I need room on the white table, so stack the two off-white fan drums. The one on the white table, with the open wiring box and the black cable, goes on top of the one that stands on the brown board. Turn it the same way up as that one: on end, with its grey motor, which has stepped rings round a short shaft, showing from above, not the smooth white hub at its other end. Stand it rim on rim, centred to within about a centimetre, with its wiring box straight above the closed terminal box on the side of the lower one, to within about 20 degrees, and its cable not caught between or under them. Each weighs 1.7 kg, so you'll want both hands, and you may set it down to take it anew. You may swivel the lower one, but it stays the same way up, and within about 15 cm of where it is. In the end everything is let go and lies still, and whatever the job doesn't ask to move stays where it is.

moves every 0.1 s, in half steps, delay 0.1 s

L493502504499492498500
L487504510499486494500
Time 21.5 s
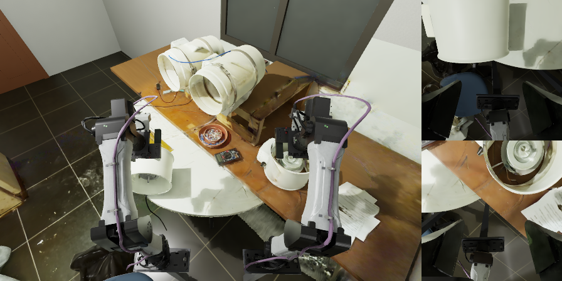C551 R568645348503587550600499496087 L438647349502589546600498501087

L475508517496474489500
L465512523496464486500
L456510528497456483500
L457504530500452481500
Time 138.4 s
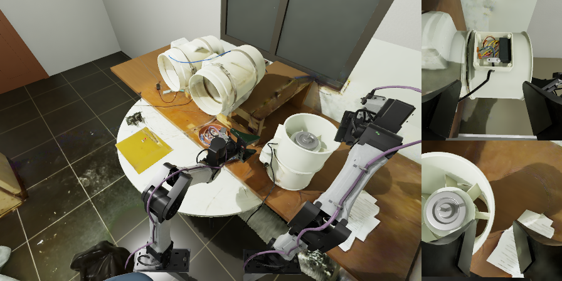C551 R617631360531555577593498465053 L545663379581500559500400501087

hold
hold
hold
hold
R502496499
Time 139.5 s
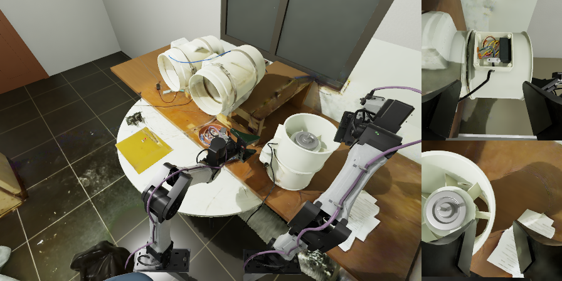C551 R617632361530556577594498465053 L545663379581500559500400501087

done
